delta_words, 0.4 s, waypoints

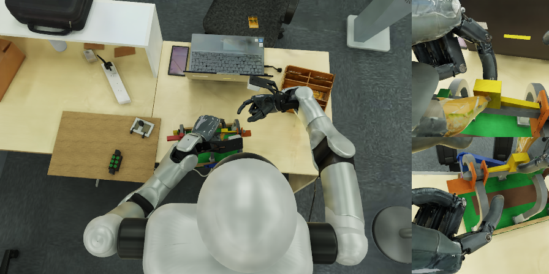R 143 1091 461, -72 21 -66, -45 58 68, 56, tips 24 99 131, 18 161 138, 2 107 74, -19 110 78, -39 109 74. L 69 1139 418, 46 88 8, -7 13 -99, 14, tips 56 -117 111, 56 -138 127, 28 -105 67, 7 -114 72, -12 -119 68. Camera 1323, 0 94 33, 100 0 0

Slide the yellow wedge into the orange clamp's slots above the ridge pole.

R right 0 tipaway 0 open 4t500501500i500499500 L right 6 tipnear 1 ccw 2 tipleft 1 close 14t500500500
